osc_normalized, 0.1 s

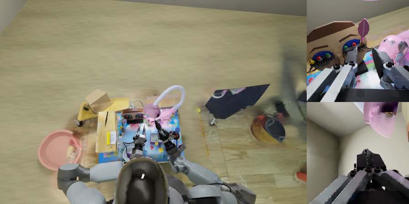R 447 -58 266, 85 44 29, 5 48 -88, 3. L 477 33 131, 97 -19 -17, -23 -92 -30, 24. Camera 42 -32 1288, 47 -2 -88, -7 -100 -1

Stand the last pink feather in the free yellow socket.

[0.002, 0.004, -0.010, 0.018, 0.024, -0.002, 1.00, 0.000, 0.000, 0.000, 0.000, 0.000, 0.000, 0.45]
